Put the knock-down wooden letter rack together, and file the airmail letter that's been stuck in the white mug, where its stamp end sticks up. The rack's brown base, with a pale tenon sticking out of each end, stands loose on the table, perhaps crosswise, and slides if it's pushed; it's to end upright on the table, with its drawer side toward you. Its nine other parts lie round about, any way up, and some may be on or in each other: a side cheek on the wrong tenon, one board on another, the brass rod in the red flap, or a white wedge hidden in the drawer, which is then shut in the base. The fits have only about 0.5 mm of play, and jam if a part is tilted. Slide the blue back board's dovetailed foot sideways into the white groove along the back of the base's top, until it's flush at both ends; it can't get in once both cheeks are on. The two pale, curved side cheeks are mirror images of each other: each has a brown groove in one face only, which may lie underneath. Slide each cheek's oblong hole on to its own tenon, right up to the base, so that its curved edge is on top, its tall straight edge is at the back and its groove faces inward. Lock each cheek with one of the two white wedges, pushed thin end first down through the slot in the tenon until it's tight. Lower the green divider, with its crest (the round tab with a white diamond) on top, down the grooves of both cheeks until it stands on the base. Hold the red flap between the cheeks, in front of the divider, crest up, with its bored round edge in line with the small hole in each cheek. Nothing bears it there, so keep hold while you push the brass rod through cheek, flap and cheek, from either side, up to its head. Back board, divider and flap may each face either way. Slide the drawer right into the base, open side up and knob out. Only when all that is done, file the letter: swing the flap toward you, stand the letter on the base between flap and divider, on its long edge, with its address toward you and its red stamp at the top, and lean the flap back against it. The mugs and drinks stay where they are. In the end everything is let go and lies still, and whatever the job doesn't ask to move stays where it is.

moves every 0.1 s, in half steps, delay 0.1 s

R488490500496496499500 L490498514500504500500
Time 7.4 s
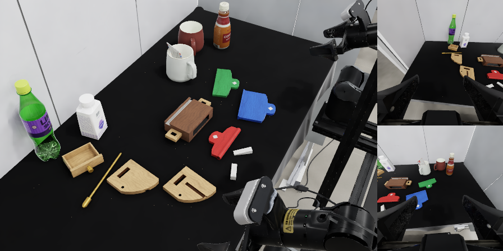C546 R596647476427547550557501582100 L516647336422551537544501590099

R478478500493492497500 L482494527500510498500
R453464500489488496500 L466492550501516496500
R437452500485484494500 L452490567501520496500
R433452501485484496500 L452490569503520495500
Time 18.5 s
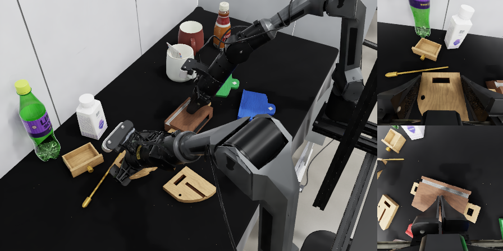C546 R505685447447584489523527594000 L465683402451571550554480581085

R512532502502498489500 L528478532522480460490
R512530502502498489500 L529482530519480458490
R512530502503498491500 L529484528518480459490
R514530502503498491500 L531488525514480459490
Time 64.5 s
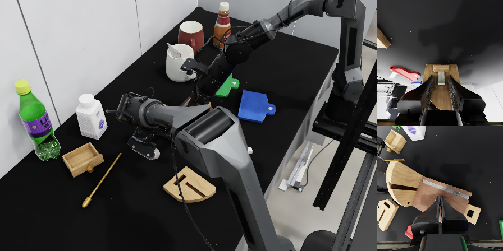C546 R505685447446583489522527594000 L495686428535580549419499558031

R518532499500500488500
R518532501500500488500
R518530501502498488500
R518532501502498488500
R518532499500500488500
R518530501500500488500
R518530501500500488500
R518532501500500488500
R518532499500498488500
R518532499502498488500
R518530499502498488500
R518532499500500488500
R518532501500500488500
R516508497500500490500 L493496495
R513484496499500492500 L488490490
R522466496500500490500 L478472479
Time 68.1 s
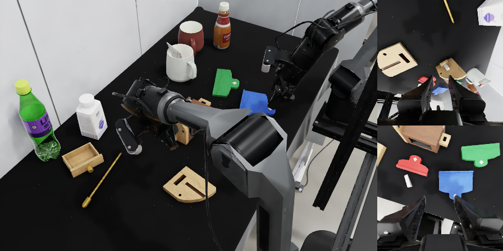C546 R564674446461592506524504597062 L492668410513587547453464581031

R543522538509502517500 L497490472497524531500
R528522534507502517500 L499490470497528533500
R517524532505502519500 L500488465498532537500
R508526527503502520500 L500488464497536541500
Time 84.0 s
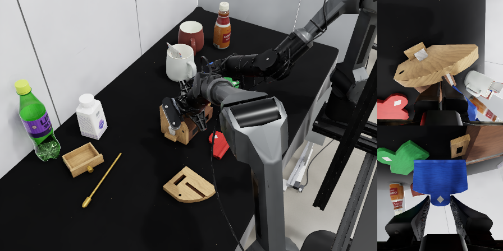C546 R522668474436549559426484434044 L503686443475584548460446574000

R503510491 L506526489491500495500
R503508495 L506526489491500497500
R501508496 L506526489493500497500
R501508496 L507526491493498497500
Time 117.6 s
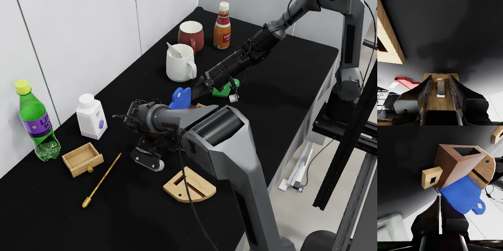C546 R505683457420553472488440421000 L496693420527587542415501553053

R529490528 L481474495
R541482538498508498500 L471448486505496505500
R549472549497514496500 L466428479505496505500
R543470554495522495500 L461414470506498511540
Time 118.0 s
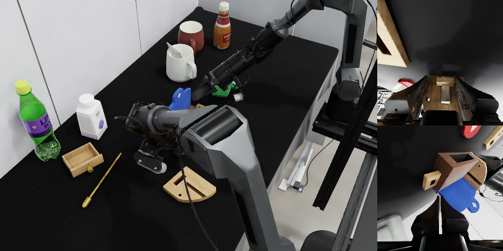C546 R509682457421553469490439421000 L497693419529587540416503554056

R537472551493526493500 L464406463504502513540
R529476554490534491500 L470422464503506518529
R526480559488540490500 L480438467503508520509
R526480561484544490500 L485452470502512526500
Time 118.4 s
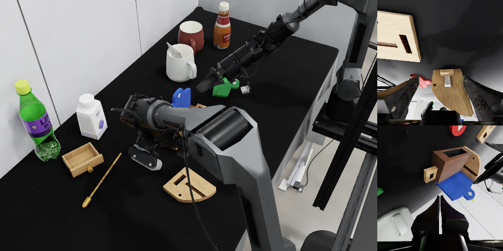C546 R514676460419552474481434427000 L496683413528589537420500560099

R524478559480548489500 L489460469503516528500
R524478561476550490500 L493466467501520532500
R524480561476552490500 L492468465502524534500
R526482559474552492500 L492470465502526536500
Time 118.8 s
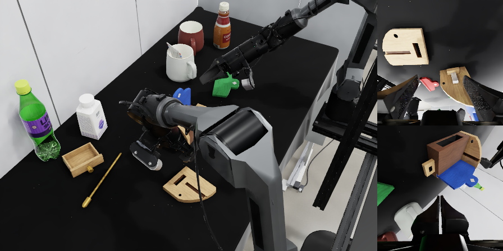C546 R516672465417553484465427442000 L500682407523592531430494571099

R526482559474552492500 L489470467502528538500
R527482554472552492500 L489472467503528540500
R529484552470552493500 L487474470503530540500
R530486550470550493500 L485474472502530538500
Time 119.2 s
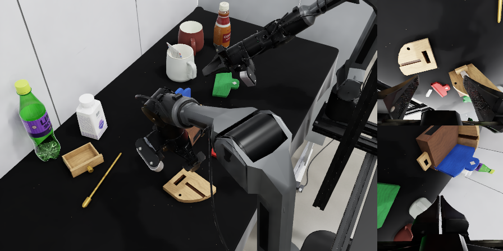C546 R518668469416553494452420463000 L502681401513596525448486584099

R532486549468550493500 L485474472502530538500
R534488547469550495500 L484476474504530538500
R534490545469550495500 L484476476504530538500
R535492541469548495500 L482476479504532538500
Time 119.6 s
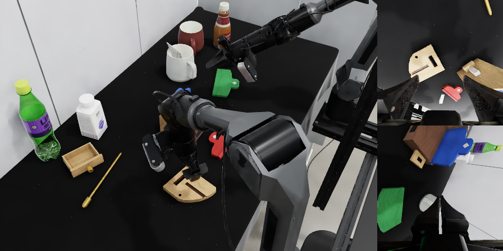C546 R520665473416554503446417489000 L504682396503598520469482593099

R537492541466548493500 L483476481504532536500
R538492536467546495500 L481476483506532536500
R540494536467546495500 L479476485506532536500
R540494532465546496500 L480476487506534536500
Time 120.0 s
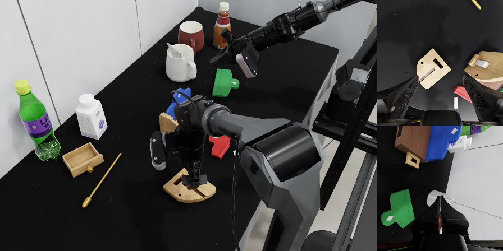C546 R523663475418556510446417515000 L505682391493598518493482598099

R541496530465546496500 L480476489508534535500
R543498527463544494500 L482476491507534533500
R543498525463544496500 L483476495507534533500
R544498521463544496500 L481478497507534533500
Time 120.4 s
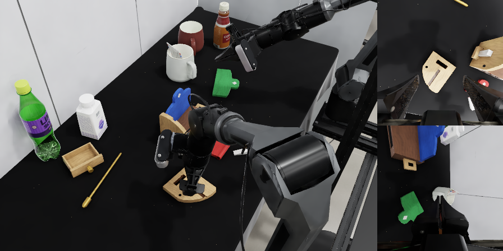C546 R527662476420559515451423541000 L506683388483597518518485597099

R543498517463542496500 L482478499507534533500
R543500517463542494500 L482478501509536531500
R545502515463540494500 L485478505509536531500
R544502511461542494500 L485480507509536529500
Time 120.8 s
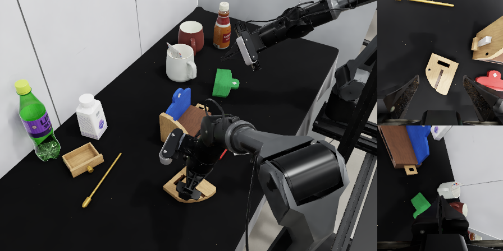C546 R531662476424563517460434564000 L506684386474594521542491590099

R544500507461540494500 L487482510509534529500
R545500503461540494500 L486482512510530525500
R545500501461540494500 L486480514512526522500
R546500496461540494500 L486482516513518518500
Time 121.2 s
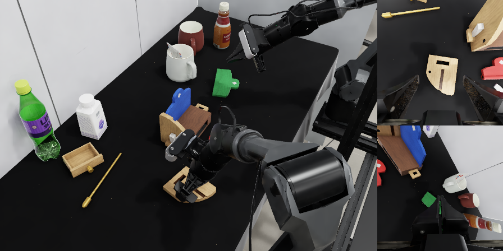C546 R536662474428567517472450582000 L507686385469592525560498580099

R546500496461538494500 L485484517512514514500
R547502492460538492500 L485486517512508512500
R547502490460536492500 L483486519512506510500
R546502486460536490500 L483488517511502508500
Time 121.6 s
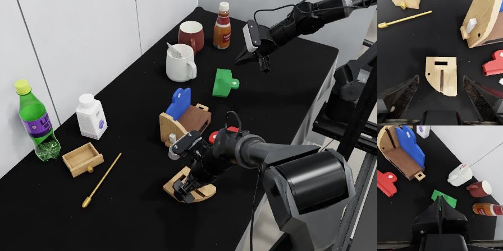C546 R540662471432572515487469594000 L507687386466590529567502574099

R544502487462534490500 L483490517511500504500
R537502492470526493500 L482488515511498502500
R534502494476522492500 L482486513511496502500
R532500495481518493500 L482484511511494502500
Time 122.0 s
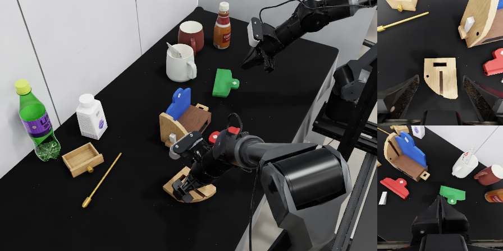C546 R544662467436576511499485599000 L507688387466589530569502572099

R532500495481518493500 L482482511511494502500
R528500499485516494500 L482482511511494502500
R526500500485514494500 L481480509511494502500
R528500497485514492500 L484480511511494502500
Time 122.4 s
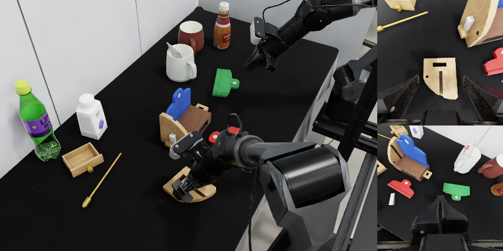C546 R546662466437577509505492600000 L506689387466589530569502572099

R526500498487512492500 L486482510511496502500
R524500500489512494500 L489482510509496503500
R523500502491510495500 L493486509507498503500
R519500505493508495500 L497490507
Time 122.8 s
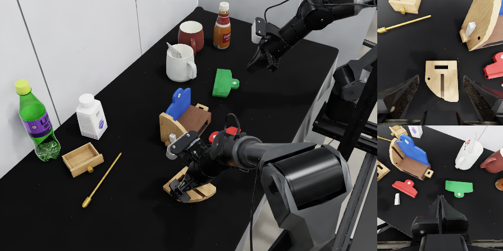C546 R548662464439579507509499600000 L505687387465588532568500574099

R519500505495506495500 L499492504
R517502507497506494500 L500496502
R517500507499506494500
R516500510499506496500
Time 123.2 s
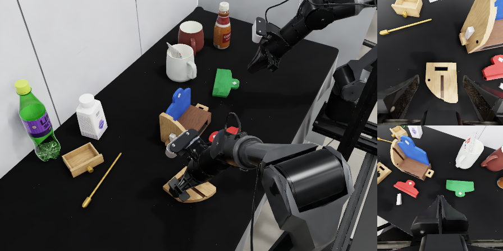C546 R548662464439579506510500599000 L504687388464587533567500574099

R513500508
R507500507
R505500503
R503502504
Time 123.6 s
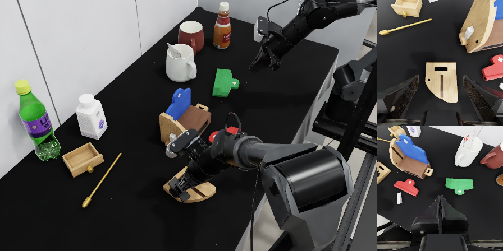C546 R550662464440580506512501599000 L504687388464587533567500574099

hold
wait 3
L494508503
L489514508
L484524513502500502500
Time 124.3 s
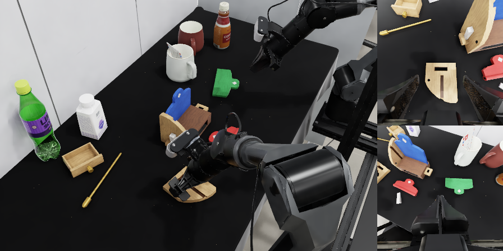C546 R550662465441580507512501599000 L504687388464587533568500573099

L482530515
L482530515
L487526508
L489522506
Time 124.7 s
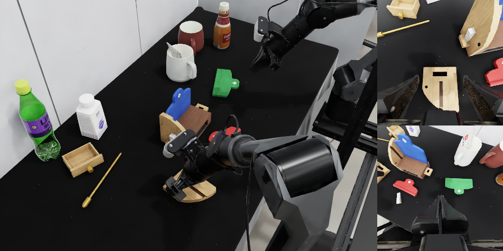C546 R550662465441580507512501599000 L502690391463586535568500573099

L491520506
L491520506
L489520508
L491516506
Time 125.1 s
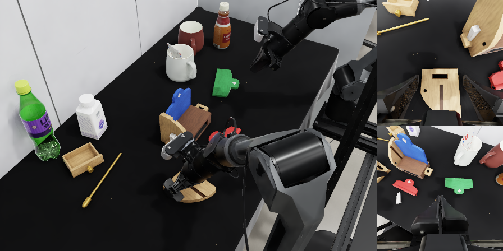C546 R550662465441580507512501599000 L501693392463586534568500573099

L493514505
L494512503
L494510501
L496508501
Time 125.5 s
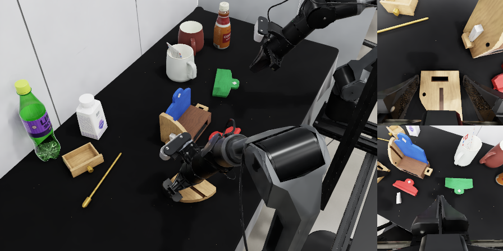C546 R550662465441580507512500599000 L500694392463586534568500573099

L496508499
L496508499
L496508499
L498506498500498498460
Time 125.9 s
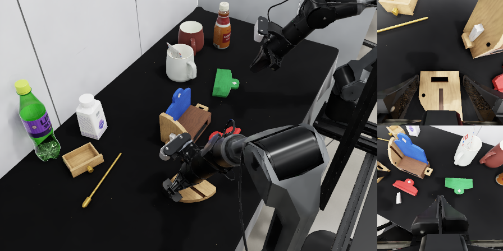C546 R550662465441580507512500599000 L500695393463586534568500573099

L500502500500498500460
L500500500500500500460
L500500498500500500460
L500500498500500500460
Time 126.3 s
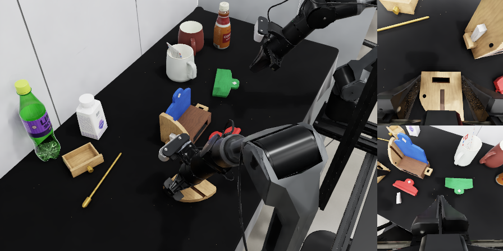C546 R550662465441580507512500599000 L499695393463586534567500574085

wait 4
R494504489498494502540 L498492500
R488508478499488504540 L496482501
R476510453498478511540 L498462500
R465510435495470517540 L498442500
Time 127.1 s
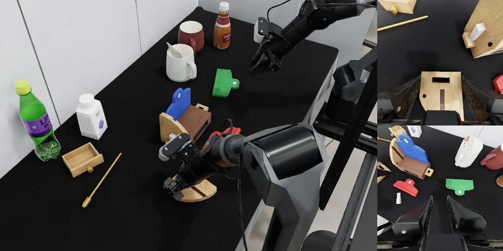C546 R548662462438578504508500600045 L500693393464587535568499573085

R458512420495464521540 L502434502502496500490
R457510414496462525540 L507434503503494493490
R471508436497474519523 L509454505501496494490
R473506435497476521508 L514462512504494489490
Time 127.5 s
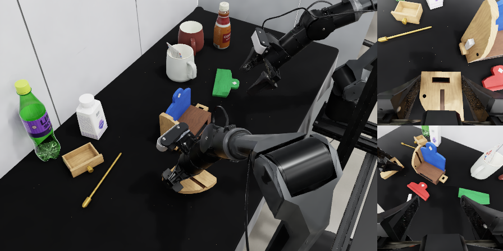C546 R542663450429569490488502599099 L500684393465587534566497575085

R472506428498474525500 L517466515506490485490
R471506422501472532500 L520466525508484476490
R471504424504474536500 L524468533511480470490
R475502437510480539500 L527472542513476466490
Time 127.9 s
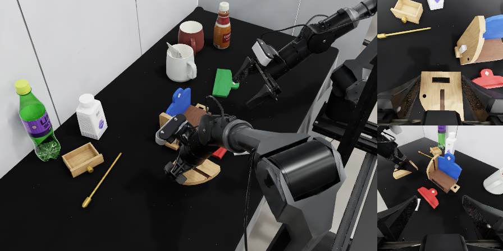C546 R539664440422559480475500597099 L501680396470589535560489579085

R479502447515484540500 L528478546512474462490
R484500466521492539500 L528482548512474460490
R487500480525496539500 L530482550512474460490
R489500494530500536500 L531484554512474460490
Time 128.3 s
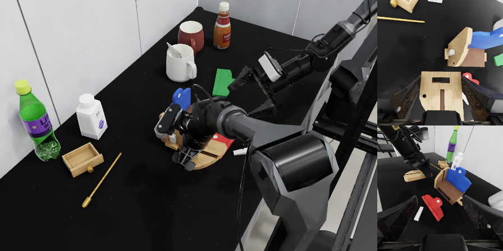C546 R536664431411540477468483593099 L506676405485591538542471586085

R492500503532504533500 L529484556512474460490
R493500507531506527500 L530484558511472458490
R491500510526508522500 L530482558511472458490
R491500508521506517500 L528480560511474458490
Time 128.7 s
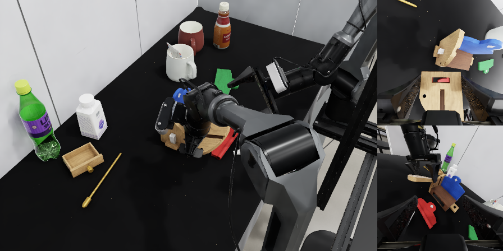C546 R535663432405527484474462589099 L510675414498590543522459588085

R489502506518504513500 L528480560511474458490
R486502502514504510500 L526480559510476460490
R486502498511502506500 L525482551508478464490
R485502496509502505500 L519484540505484471490
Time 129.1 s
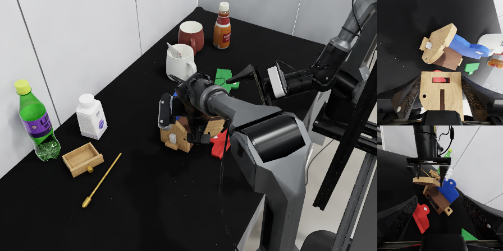C546 R533663433403521488479454586099 L513672424510587548500451587085

R485502496507502503500 L515486532506486475490
R485500496 L514488526505490479490
R487500496 L512488522503492481490
R488502498 L511488520503492483490
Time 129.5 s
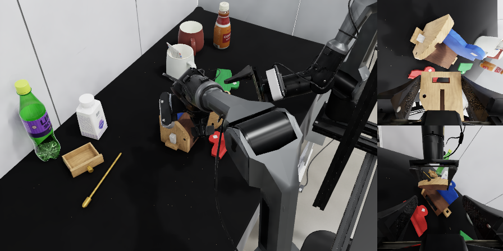C546 R532663433403520489480451585099 L515671428516584551489450586085

R489504498 L511488520503492483490
R489502498 L511488520504492485490
R491502495 L510490514502496488490
R491500495 L508490511502496489490
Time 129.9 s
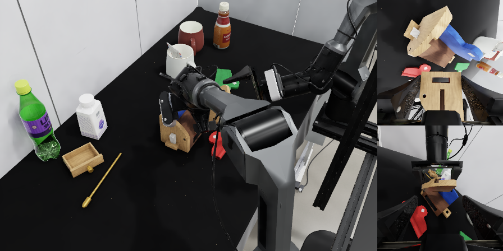C546 R531663433403520489480451585099 L516671431519583553482450585085

R493502495 L508492509501498492490
R493500497 L507492507501498494490
R495500497 L507492503
R495500497 L507492503
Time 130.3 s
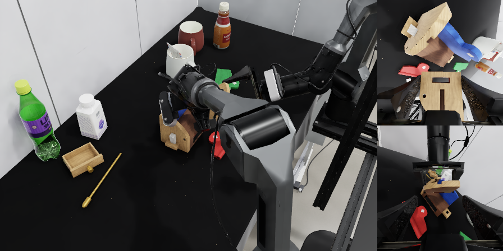C546 R530663433403520489480451585099 L516671432520582553480450584085

R495502497 L507492503
R498502498 L507492503
L506494501
L504496501
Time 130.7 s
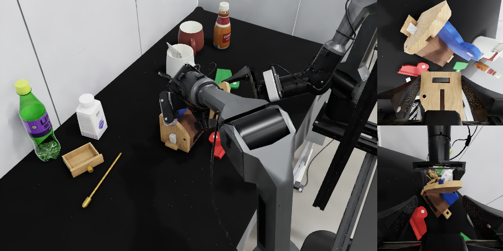C546 R530663432403520489480450585099 L516670432521582554480450584085

hold
hold
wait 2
R490502500
R482502499
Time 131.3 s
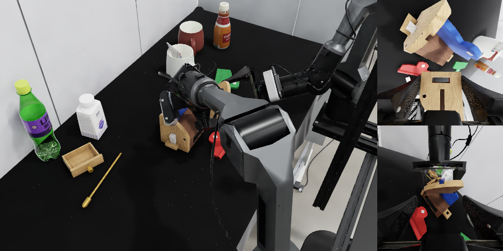C546 R530663432403520489480451585099 L516670432521582554479450584085

R471506497
R467508497
R467510497
R475506498
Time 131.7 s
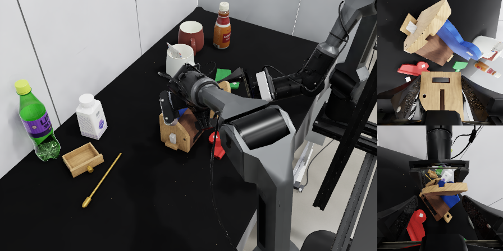C546 R525664432403521489480451585099 L516670432521582554479450584085

R481504497
R483504497
R484504499
R484504499
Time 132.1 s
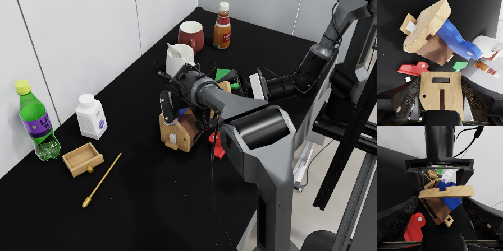C546 R521665432403521489480451585099 L516670432521582554479450584085

R488502500
R490502500
R490500500
R494500499
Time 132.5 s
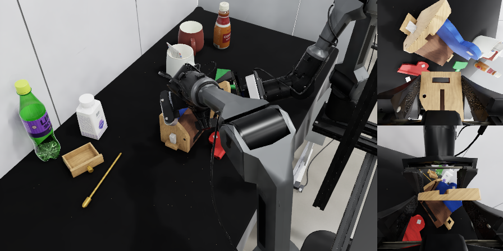C546 R519666431403521489480451585099 L517670432521582554479450584085

hold
hold
hold
hold
R500500500500500500460
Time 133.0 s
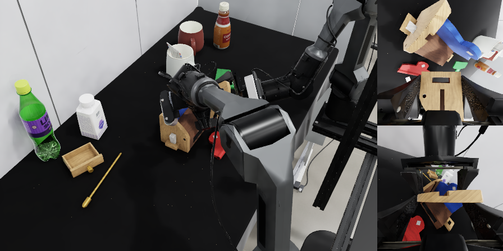C546 R519666431403521489480451585099 L517670432521582554479450584085

R500500500500500500460
R500500500500500500460
R500500500500500500460
R500500500500500500460
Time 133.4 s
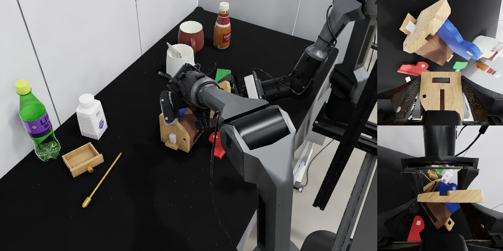C546 R519666431403521489480451585086 L516670432521582554479450584085

hold
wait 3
L500500500500500500515
L500500500500500500515
L497492494500500500513
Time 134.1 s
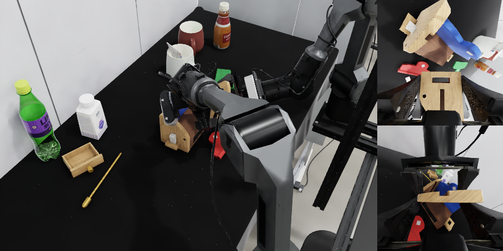C546 R519666431403521489480451585086 L516670432521582554479450584098

L494484491
L489468480
L483456470
L481450459501502506500
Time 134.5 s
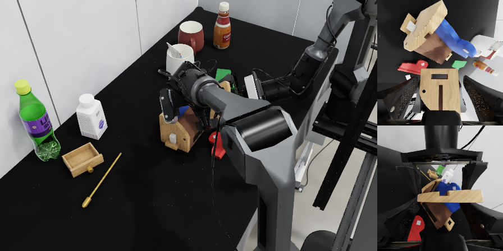C546 R519666431403521489480451585086 L516665431522581554479449584099

L476450453500504510500
L475462449498506514500
L475474445497508519500
R497490507498502498490 L475486447498512525500
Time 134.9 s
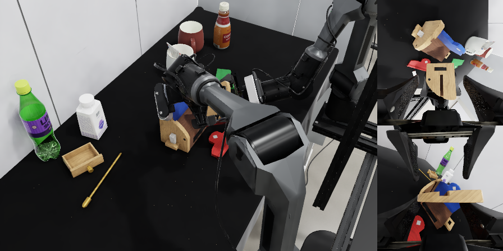C546 R519666431403521489480451585086 L513657424519581555483448584099

R496480515497506494490 L475496445499514529500
R492464515494506487490 L474506441497520533500
R488452516491504481490 L474508439496522539500
R486450512496494476490 L470512442497524543500
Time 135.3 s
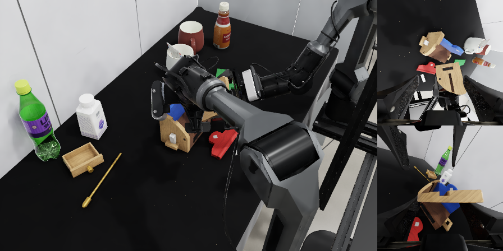C546 R517661433404525491480455587086 L510655415512584554500446584099

R485454507500486474490 L469512444497524543500
R486466512509480470490 L469516444495524543500
R486474516517478469490 L471516446495526543500
R491490534524480464490 L473518448495526545500
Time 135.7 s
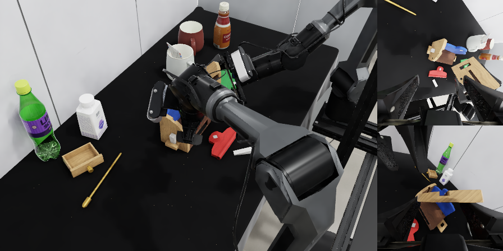C546 R514655436408537485470458585086 L508655408502585552521449583099

R495502545530482461490 L473518450495526543500
R502514561532484458490 L474518452493528544500
R507522568532486458490 L476518453493528544500
R512534573529490455490 L476518455491528544500
